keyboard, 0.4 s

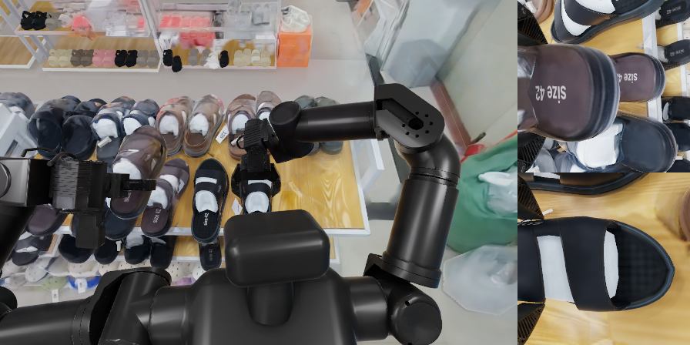R -8 788 382, 1 99 -17, 100 -1 1, 92. L -328 673 365, 4 86 50, -100 0 9, 89. Camera 845, 0 86 51, 100 0 0

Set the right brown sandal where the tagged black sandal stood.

R> r9 w1 z11 L> x35
